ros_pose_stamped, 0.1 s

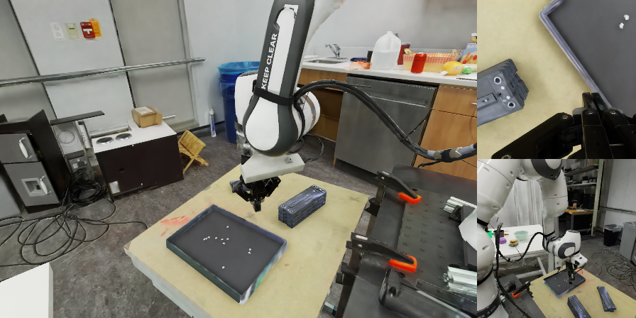R 467 42 -29, -1 -1 -100, 61 80 -1, 5. Camera 180 489 398, 54 -70 -47, -81 -59 -4
pose: {position: {x: 0.4674, y: 0.0422, z: -0.0287}, orientation: {x: -0.320, y: -0.948, z: 0.003, w: 0.002}}
gripper: {position: 0.0049}

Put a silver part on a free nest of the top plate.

pose: {position: {x: 0.4197, y: -0.0314, z: -0.0116}, orientation: {x: -0.193, y: -0.981, z: -0.001, w: 0.001}}
gripper: {position: 0.0000}
